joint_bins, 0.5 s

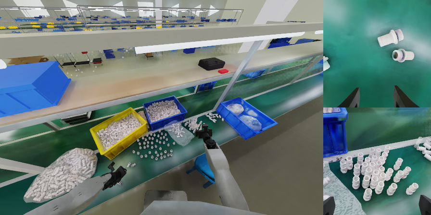R joints 8 -10 -1 91 -1 -20 -1, 600 -311 228, 89 -9 -44, -1 -99 17, 89. L joints -18 65 -40 -101 121 -2 -25, 278 362 85, 34 -14 -93, 66 -66 35, 36. Torso joints -38. Base. Camera 157 61 980, 69 0 -72, 1 -100 1

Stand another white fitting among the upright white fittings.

128 128 128 128 128 128 128 252 118 126 169 158 187 186 106 104 128 128 128 128
